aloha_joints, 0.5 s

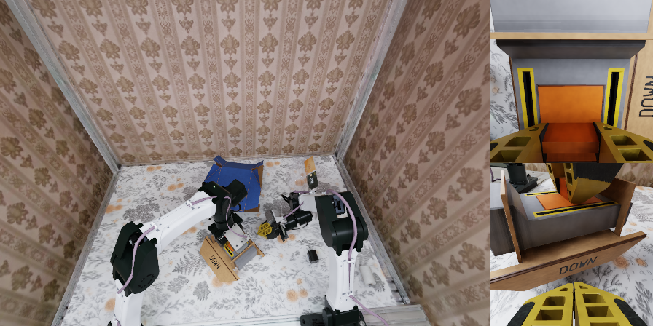R joints 7 120 67 -53 -73 -110, 295 -114 81, -19 94 -28, 98 21 5, 0. L joints -45 118 103 -74 10 98, 265 0 123, -11 -14 -98, -60 80 -5, 36. Camera -89 -35 896, 67 -4 -74, -7 -100 -1
[-0.788, 2.061, 1.804, -1.284, 0.177, 1.717, 0.38, 0.114, 2.100, 1.177, -0.926, -1.274, -1.917, 0.00]

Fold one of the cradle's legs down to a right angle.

[-0.790, 2.064, 1.802, -1.321, 0.169, 1.715, 0.00, 0.093, 2.135, 1.202, -0.978, -1.273, -1.929, 0.00]
